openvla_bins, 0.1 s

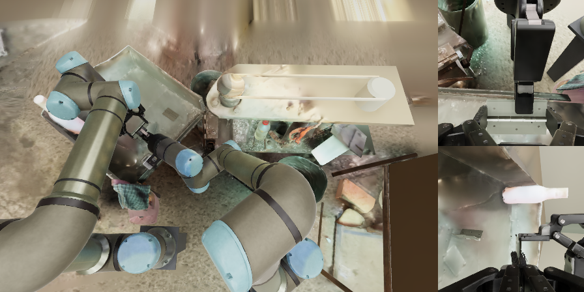R -303 -51 846, -72 -35 60, -36 -55 -75, 2. L -312 -66 854, 35 55 76, -59 76 -28, 74. Camera 1461, -1 -35 -94

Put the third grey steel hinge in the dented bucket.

128 128 128 131 129 126 0 128 128 128 128 128 128 254
